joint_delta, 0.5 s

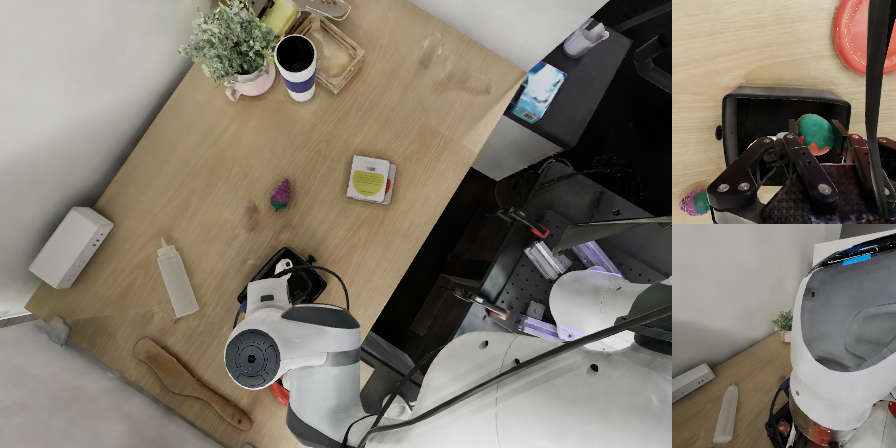R joints 36 35 -3 -101 5 137 35, 558 360 110, -1 3 -100, 13 99 3, 40. Camera 537 194 902, 4 -7 -100, -86 -51 0

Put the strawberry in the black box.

R500500501502482500508460
